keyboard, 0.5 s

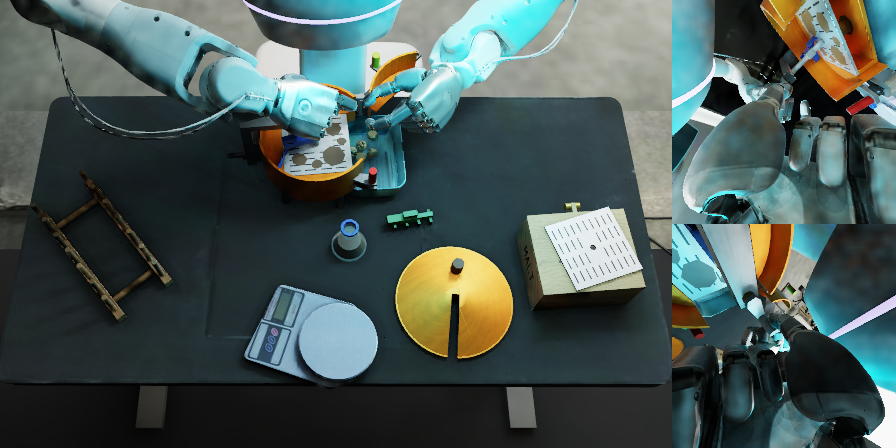R -4 1012 709, 31 81 50, -80 -6 60, 12, tips -42 -86 196, -41 -107 196, -24 -78 97, -3 -79 92, 16 -86 82. L 57 1047 708, -94 33 -10, 10 -1 -100, 26, tips -44 80 194, -43 114 194, -24 80 99, -4 81 93, 15 86 83. Camera 1223, 0 91 43, 100 0 0

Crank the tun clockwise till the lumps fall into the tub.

R> a12 f1 s38 x6 L> z3
